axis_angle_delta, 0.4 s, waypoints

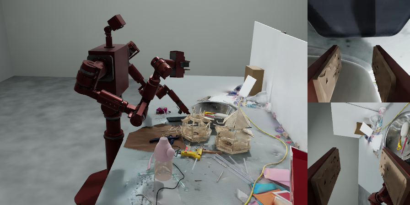R 506 -117 496, 49 84 -23, 5 -29 -96, 37. L 508 266 36, 59 23 -77, -36 93 -1, 28. Base. Head 1 55. Camera 624 -1763 868, -18 92 -34, 98 19 0

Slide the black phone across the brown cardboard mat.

right position: 0.0 0.0 0.1; rotation: -0.17 -0.84 0.51 0.4; gripper: 3.7
left position: 1.0 0.4 -1.2; gripper: 2.8
base: 0.0 0.0 0.0
head: 0.0 -0.2
